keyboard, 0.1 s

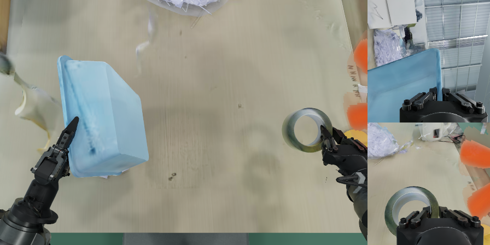R 330 676 154, 0 68 73, 100 0 0, 19. L -206 541 136, 41 -13 90, 6 -98 -17, 11. Camera 853, -1 97 24, 100 1 0

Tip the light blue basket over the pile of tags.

R> x19 L> x11
